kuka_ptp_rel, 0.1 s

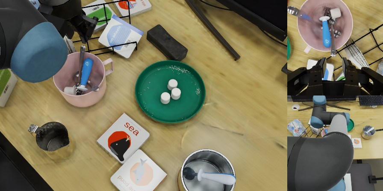R joints -186 -85 120 -132 -86 -209, 497 102 157, 12 6 -99, -39 92 1, 31. Camera 284 -315 704, 33 31 -89, 69 -73 0

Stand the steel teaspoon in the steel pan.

PTP_REL {A1 -0.02, A2 0.07, A3 0.15, A4 -0.24, A5 -0.02, A6 -0.04}
GRIP(30.7)
